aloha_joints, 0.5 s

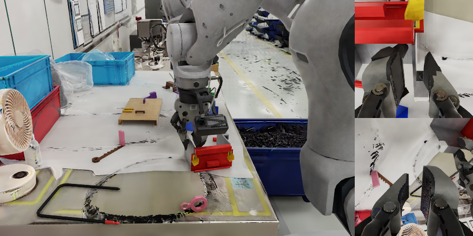R joints 43 -60 -33 -95 -128 -12 -56, 416 -39 158, 0 41 -91, -56 76 34, 12. L joints -49 -78 57 -98 156 24 42, 403 120 58, -1 -1 -100, 98 20 -1, 15. Camera 447 791 400, -2 -93 -38, -100 2 0
[-0.863, -1.358, 0.998, -1.713, 2.727, 0.420, 0.731, 0.12, 0.753, -1.056, -0.575, -1.662, -2.243, -0.208, -0.985, 0.10]

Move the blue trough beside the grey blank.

[-0.956, -1.347, 0.993, -1.714, 2.656, 0.486, 0.790, 0.13, 0.822, -1.064, -0.627, -1.764, -2.391, -0.101, -1.080, 0.16]
